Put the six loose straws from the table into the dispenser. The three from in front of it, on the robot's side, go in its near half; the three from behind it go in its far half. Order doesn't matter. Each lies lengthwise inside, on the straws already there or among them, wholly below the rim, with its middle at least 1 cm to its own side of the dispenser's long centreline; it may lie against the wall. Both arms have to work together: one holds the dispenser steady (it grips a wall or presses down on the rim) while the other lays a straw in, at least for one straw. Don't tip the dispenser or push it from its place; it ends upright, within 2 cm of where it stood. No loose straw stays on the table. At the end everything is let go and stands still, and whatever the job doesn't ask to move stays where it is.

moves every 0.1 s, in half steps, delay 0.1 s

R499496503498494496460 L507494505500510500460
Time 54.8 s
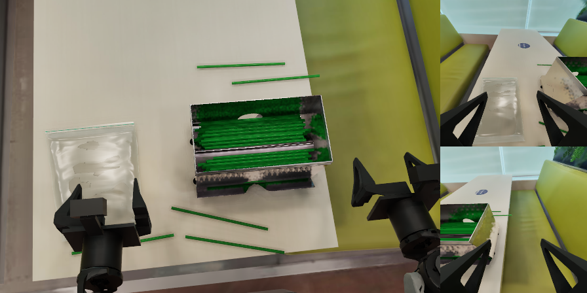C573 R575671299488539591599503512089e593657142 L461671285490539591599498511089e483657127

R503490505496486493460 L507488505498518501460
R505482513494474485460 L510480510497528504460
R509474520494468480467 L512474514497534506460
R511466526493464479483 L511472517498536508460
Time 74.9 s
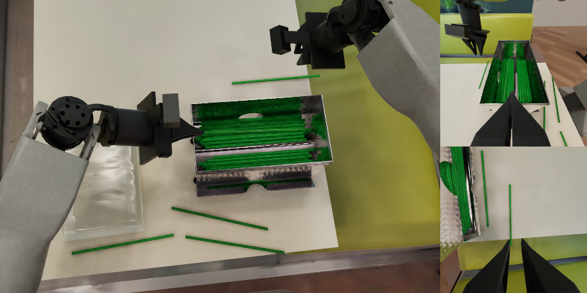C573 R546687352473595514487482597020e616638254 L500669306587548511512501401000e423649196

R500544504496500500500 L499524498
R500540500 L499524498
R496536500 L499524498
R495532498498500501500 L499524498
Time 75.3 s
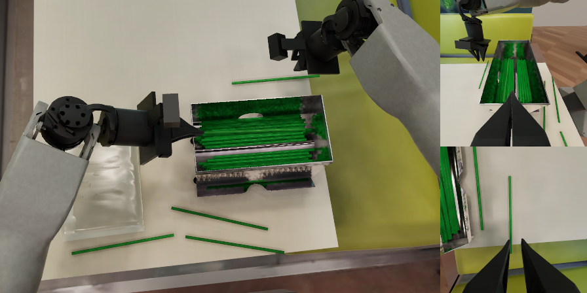C573 R547696353473595512487484598020e613639254 L500669306587548511512501401000e423649196

R499528498 L499524498
R499522498 L499524498
R497516499498500501500 L499524498
R497516499 L499524498
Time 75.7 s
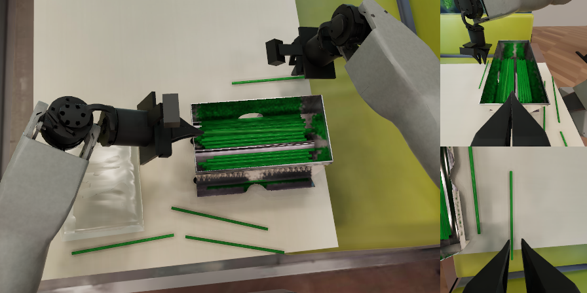C573 R547701353473596511487485598020e611640253 L500669306587548511512501401000e423649196

R497516499 L499524498
R497516499 L501524497
R500512500 L499524498
R499508498 L499524498
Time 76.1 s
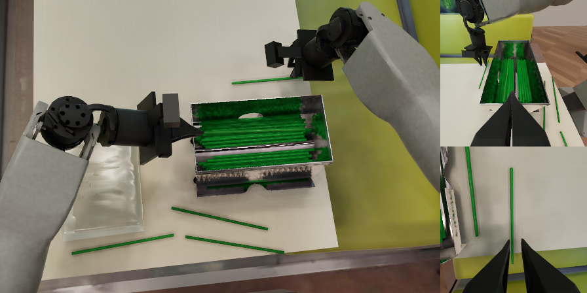C573 R547704353473596511487485598020e610640253 L500669306587548511512501401000e423649196

L499524498
L499524498
L499524498
L499524498
L499524498
L499524498
L499524498
R500504500 L499524498
R500510500 L499524498
R500514500 L499524498
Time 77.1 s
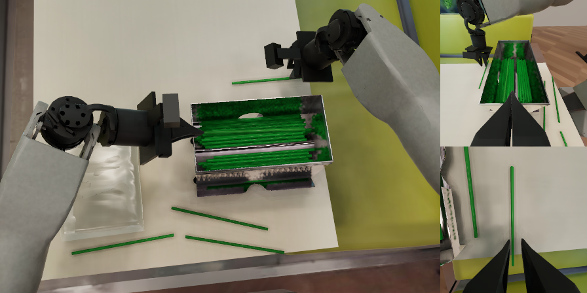C573 R546705353472596511487485598020e610640253 L500669306587548511512501401000e423649196

R499516498 L499524498
R499514498 L499524498
R500514500 L499524498
R500516500 L499524498
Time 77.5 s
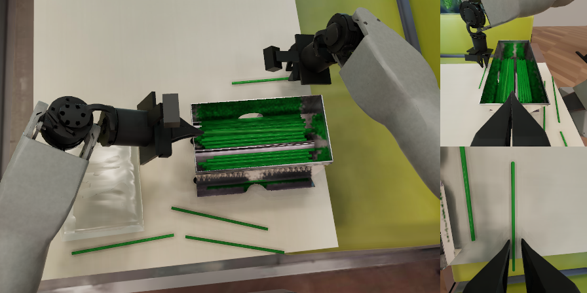C573 R546708353472596511487485598020e609641253 L500669306587548511512501401000e423649196

R500514500 L499524498
R500514500 L499524498
R500516500 L499524498
R500500500 L499524498
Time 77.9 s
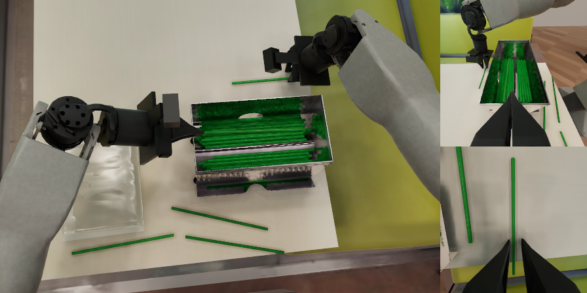C573 R546709353472595510487486598020e608641253 L500669306587548511512501401000e423649196

R500500500 L499524498
L499524498
R502504499 L499524498
R502504499500500500479 L499524498
R502504499500500500479 L499524498
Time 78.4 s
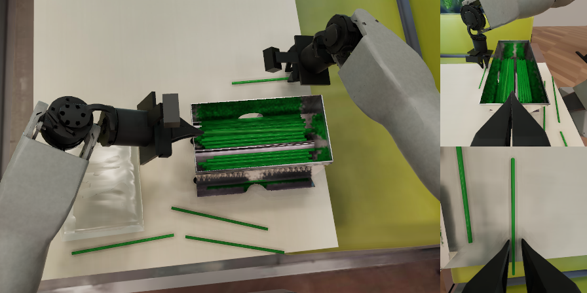C573 R546709354472595510487486598014e608641253 L500669306587548511512501401000e423649196

R501502497500500500492 L501524497
L499524498
L499524498
R504502498 L499524498
R504488498 L499524498
R504474498 L499524498
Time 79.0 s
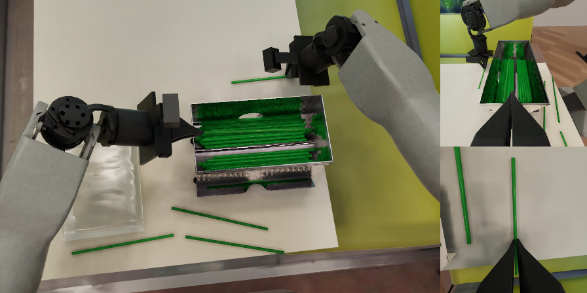C573 R546709354472595511487485598004e608641253 L500669306587548511512501401000e423649196

R502446495 L499524498
R507424492 L499524498
R510446497 L499524498
R512476505 L499524498
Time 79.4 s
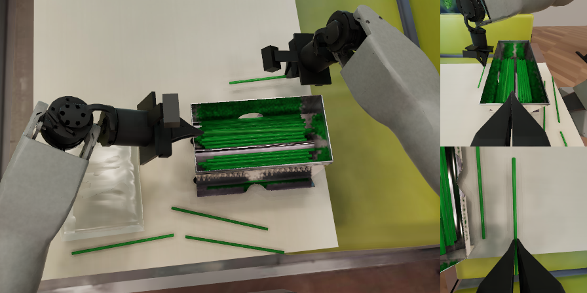C573 R545701350472595510485486598004e611641252 L500669306587548511512501401000e423649196

R508494507 L499524498
R504498503 L499524498
R504498503 L499524498
R504498503 L499524498
L499524498
R504498503 L499524498
L499524498
L499524498
L499524498
L499524498
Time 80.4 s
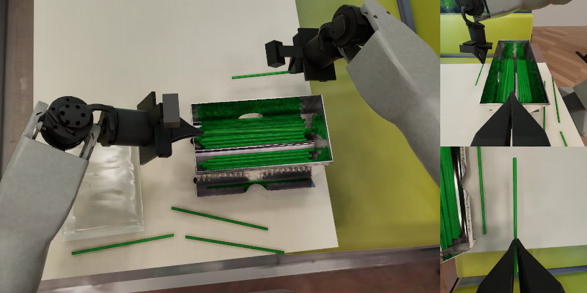C573 R546698351471595511486485598004e613640252 L500669306587548511512501401000e423649196

L499524498
L499524498
R496462497507500501496 L499524498
R496426493514500501496 L499524498
R487398475517498502496 L499524498
R484392461515498503496 L499524498
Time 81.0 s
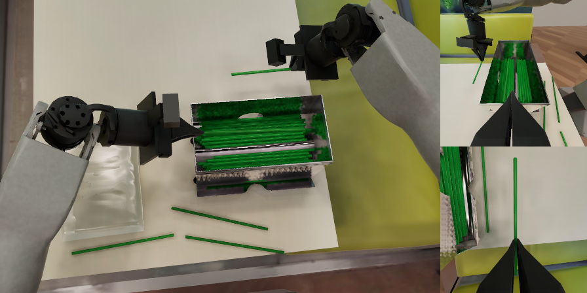C573 R545690350471594516487480597004e617640251 L500669306587548511512501401000e423649196

R475398441512498501496 L499524498
R470408427507498501496 L499524498
R466414420505498502496 L499524498
R465416417 L499524498
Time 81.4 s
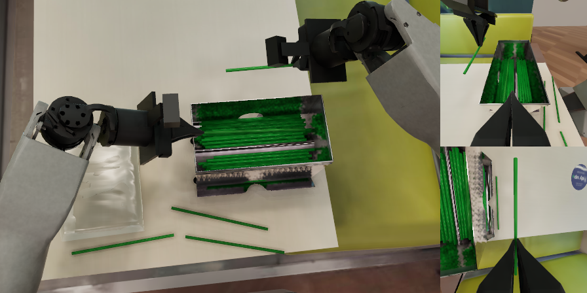C573 R540669339470593523487473595004e625638248 L500669306587548511512501401000e423649196

R465418417506498499496 L499524498
R463418418509496500496 L499524498
R470476435506498499496 L499524498
R478532455504500495496 L499524498
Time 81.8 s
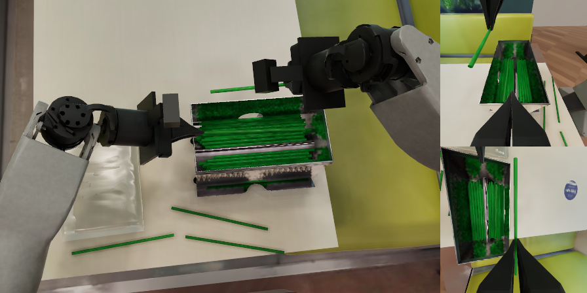C573 R533654322470592525486470594004e630638246 L500669306587548511512501401000e423649196

R487560466502502495496 L499524498
R490576469497500495496e483538459 L499524498
R495574487e476540459 L499524498
R493574495499500498496 L499524498
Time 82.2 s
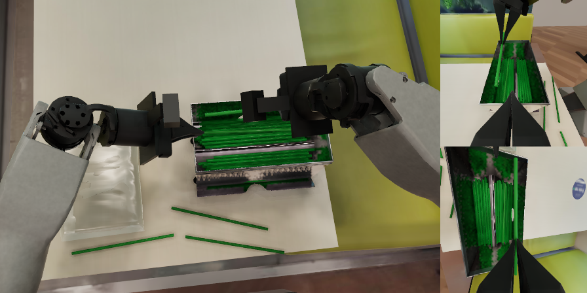C573 R532665317474593527486468594004e629641241 L500669306587548511512501401000e423649196

R494558492 L499524498
R495546496499500498496 L499524498
R495540498e473528471 L499524498
R492536498e470532469 L499524498
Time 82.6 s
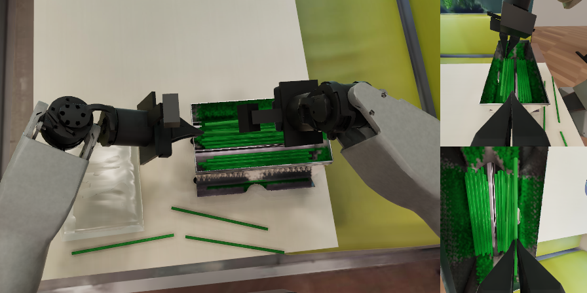C573 R532676317476593528487469594004e627646236 L500669306587548511512501401000e423649196

R488538490498500501496 L499524498
R489534488 L499524498
R494522494 L499524498
R496516497 L499524498
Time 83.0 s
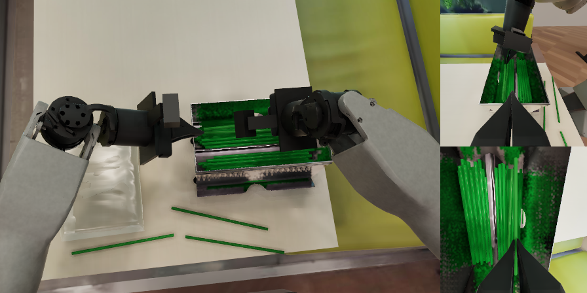C573 R532682316476593527487469594004e623650232 L500669306587548511512501401000e423649196

R495514498e476518481 L499524498
R495514498502498499496e473520480 L499524498
R489518492 L499524498
R488514490 L499524498
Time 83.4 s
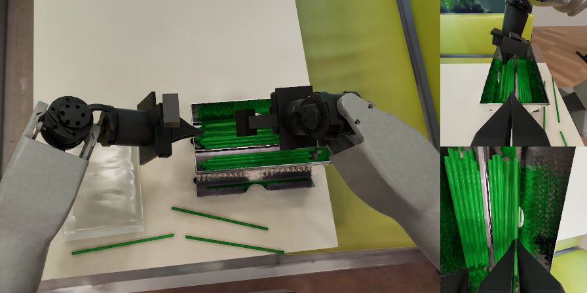C573 R532684318477593529487467594004e621652229 L500669306587548511512501401000e423649196

R494506497498500501514 L499524498
R495500498498500501511 L499524498
R495498498500500500509e484510491 L499524498
R495498498e484510491 L499524498
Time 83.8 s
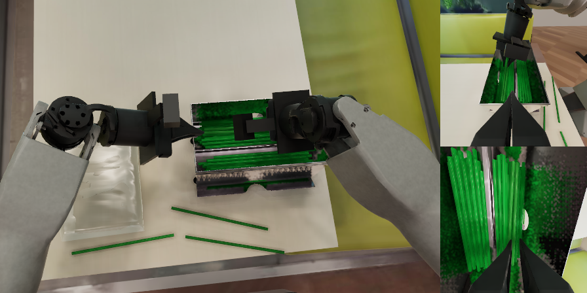C573 R532686317477593528487468594013e620653228 L500669306587548511512501401000e423649196

R491500496 L499524498
R493500495 L499524498
R494498497 L499524498
R495500498 L499524498
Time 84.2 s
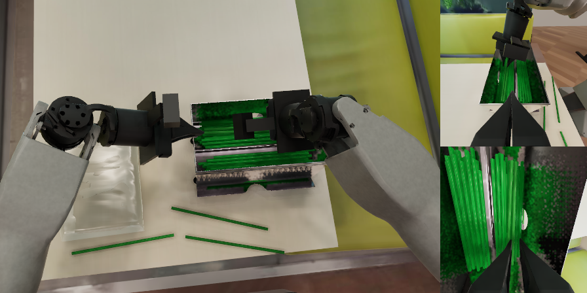C573 R532686317477593529487468594014e618654227 L500669306587548511512501401000e423649196

L499524498
L499524498
L499524498
L499524498
R500464500495500498500 L499524498
R499430498489500497500 L499524498
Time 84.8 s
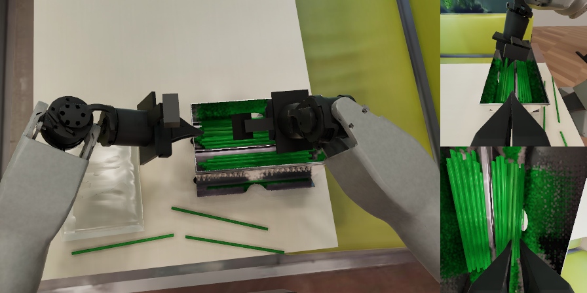C573 R531686316477594527486470594014e618653229 L500669306587548511512501401000e423649196

R499388512491500496500 L499524498
R502362521493502495500 L499524498
R509360529487502493500 L499524498
R506368533485502492500 L499524498
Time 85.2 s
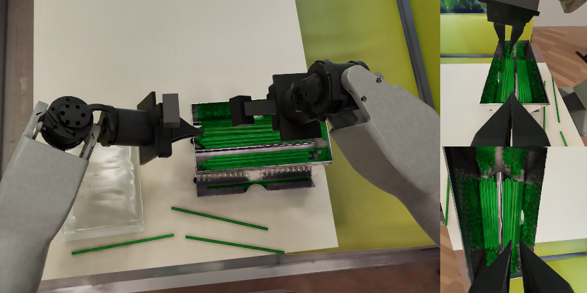C573 R530666315480597515485482597014e618647240 L500669306587548511512501401000e423649196

R502426551480502493500e532382623 L499524498
R512470573472504490500e518386615 L499524498
R520492589471506488500e500400602 L499524498
R518514593472506490500e485418585 L499524498
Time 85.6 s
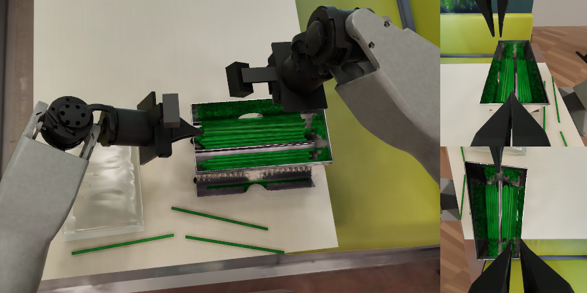C573 R529657319483598504483493598014e620634255 L500669306587548511512501401000e423649196

R514532590476506493500e473436569 L499524498
R513546584479504495500e465454553 L499524498
R504532554489502497500 L499524498
R496540522490500498500 L499524498
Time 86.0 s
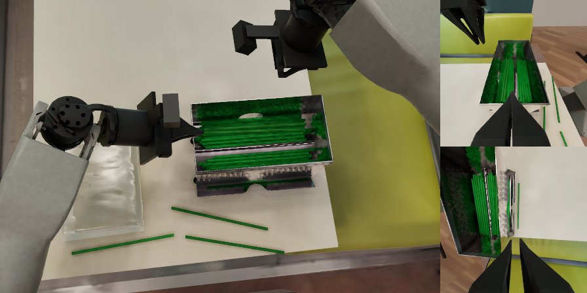C573 R533664335487599489487509599014e616624267 L500669306587548511512501401000e423649196

R493560513488500499500 L499524498
R497576515487502498500e476492515 L499524498
R501558511492502498500e491482516 L499524498
R507550505494500497500 L499524498
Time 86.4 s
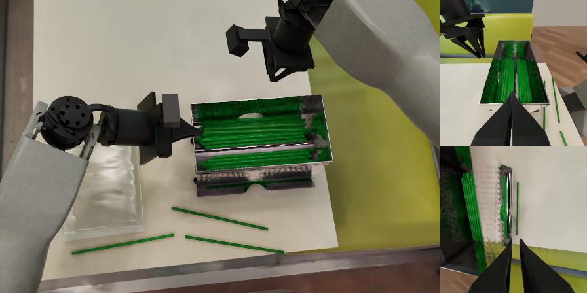C573 R531678336488597480487518597014e610625268 L500669306587548511512501401000e423649196

R505544513496502500500 L499524498
R501558506493502499500 L499524498
R495552496e484500504 L499524498
R496552488495500498500e491498505 L499524498
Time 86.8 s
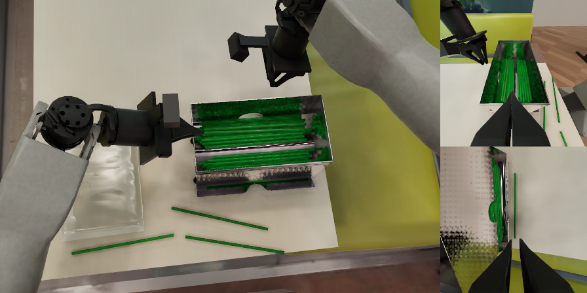C573 R532687338488597477488521597014e607625269 L500669306587548511512501401000e423649196

R505540497495500498500 L499524498
R506528508 L499524498
R503522505498502501500 L499524498
R500522500 L499524498
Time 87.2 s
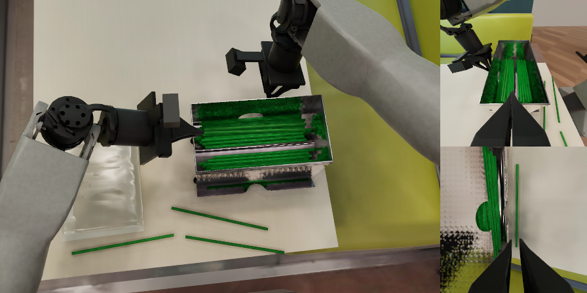C573 R533695336489596474487525596014e605626269 L500669306587548511512501401000e423649196

R496520497497500499500e493492508 L499524498
R499518498e497488511 L499524498
R505514502 L499524498
R504506512 L499524498
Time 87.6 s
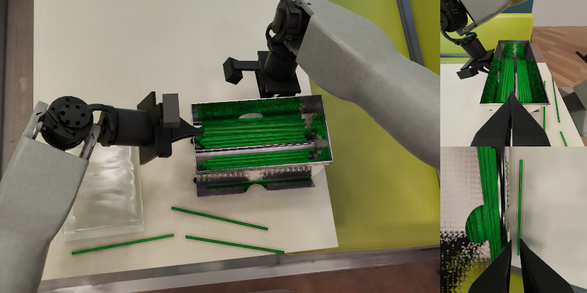C573 R532701334490595471487527595014e604626269 L500669306587548511512501401000e423649196

R502508508500500500500 L499524498
R499506503 L499524498
L499524498
Re501492506 L499524498
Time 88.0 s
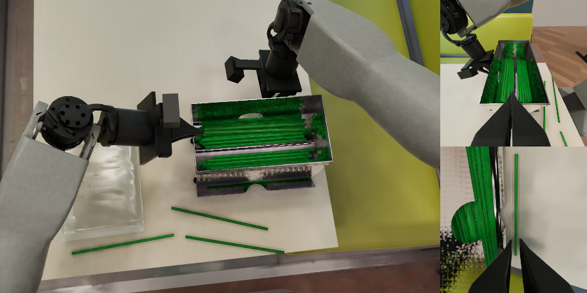C573 R533702335490595471487527595014e603625269 L500669306587548511512501401000e423649196

Re501490506 L499524498
R506498506 L499524498
R504496507 L499524498
R503496505 L499524498
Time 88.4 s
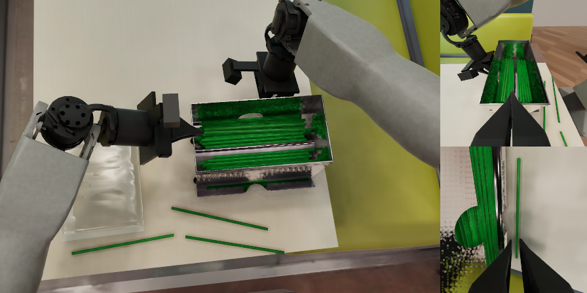C573 R532702334489595471487528595014e603625270 L500669306587548511512501401000e423649196

R503496505 L499524498
R503498505 L499524498
R503498505 L499524498
R503498505 L499524498
R503496505 L499524498
R503496505 L499524498
R502498504 L499524498
R502498504 L499524498
R504498503 L499524498
L499524498
R502504504500502500500 L499524498
R502510504 L499524498
R501514502 L499524498
R501516497 L499524498
R495510496 L499524498
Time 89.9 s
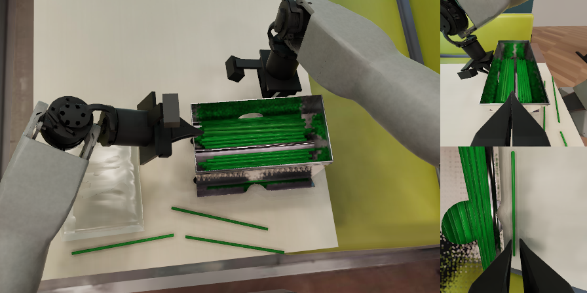C573 R533703336489595472488527596014e603625270 L500669306587548511512501401000e423649196

R496512493 L499524498
R499516494 L499524498
R500514496e500496504 L499524498
R499514494e500494504 L499524498
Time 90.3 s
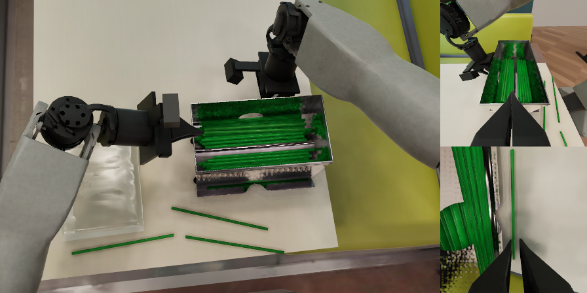C573 R532705335489595472488527596014e602625270 L500669306587548511512501401000e423649196

R503514494 L499524498
R503508501 L499524498
R502510499 L499524498
R501514497 L499524498
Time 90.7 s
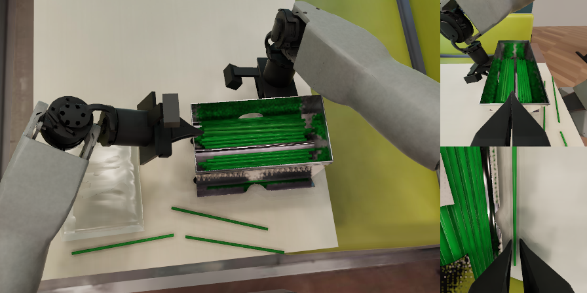C573 R532708334489595472488527596014e602625270 L500669306587548511512501401000e423649196

R501512497 L499524498
R499512494 L499524498
R498516492 L499524498
R498516492 L499524498
